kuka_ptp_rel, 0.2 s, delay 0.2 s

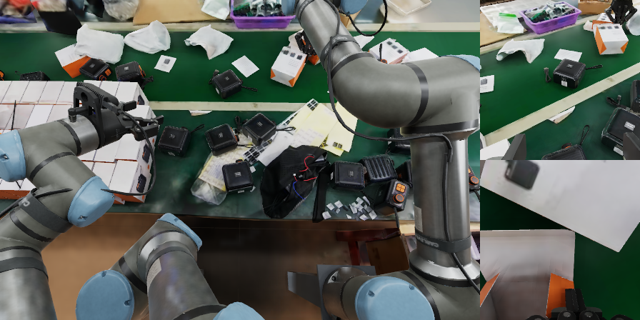R joints -79 -149 -39 -92 99 38, 811 -220 53, -18 9 -98, -46 -89 0, 2. L joints -40 -58 -146 -51 38 72, 437 262 233, 71 -41 -58, -50 -87 0, 87. Camera 76 8 752, 40 2 -92, 2 -100 -2

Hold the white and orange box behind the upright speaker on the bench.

R: PTP_REL {A1 0.91, A2 4.34, A3 -7.36, A4 7.39, A5 -2.29, A6 -0.33}
R: GRIP(0.0)
L: GRIP(87.6)
